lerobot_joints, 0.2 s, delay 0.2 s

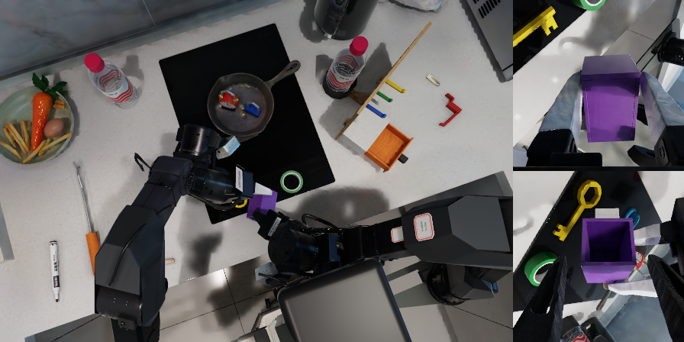R joints 65 104 -50 -9 -35 -84, 248 -8 136, 57 32 -76, 54 55 64, 55. L joints -35 128 -105 49 -38 -13, 301 -10 110, -38 -65 -66, -21 -64 74, 39. Camera 230 24 906, 15 -6 -99, -38 -93 0
{"right_j1.pos": 65.2, "right_j2.pos": 104.2, "right_j3.pos": -50.2, "right_j4.pos": -9.4, "right_j5.pos": -34.9, "right_j6.pos": -83.8, "right_grip.pos": 54, "left_j1.pos": -34.7, "left_j2.pos": 128.2, "left_j3.pos": -104.9, "left_j4.pos": 48.8, "left_j5.pos": -38.1, "left_j6.pos": -13.4, "left_grip.pos": 39}

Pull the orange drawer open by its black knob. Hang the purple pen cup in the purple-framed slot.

{"right_j1.pos": 63.1, "right_j2.pos": 106.1, "right_j3.pos": -49.9, "right_j4.pos": -12.3, "right_j5.pos": -32.7, "right_j6.pos": -85.7, "right_grip.pos": 55, "left_j1.pos": -34.7, "left_j2.pos": 128.2, "left_j3.pos": -104.9, "left_j4.pos": 48.8, "left_j5.pos": -38.1, "left_j6.pos": -13.4, "left_grip.pos": 0}
